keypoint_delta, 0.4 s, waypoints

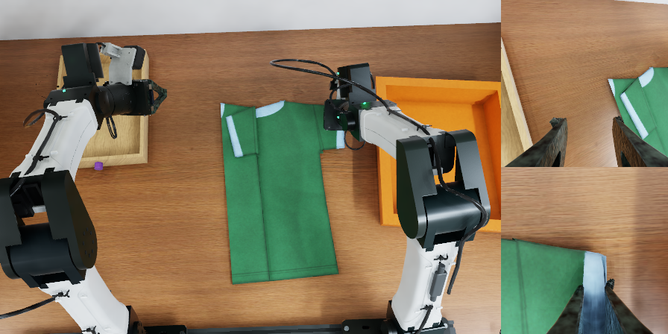R 195 872 479, 0 86 52, 100 1 -2, 11. L -214 761 468, 46 71 54, 89 -39 -25, 38. Camera 903, -2 93 37, 100 2 0

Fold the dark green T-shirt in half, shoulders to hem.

R500500500512500500489500500 L492505508510495494504499501
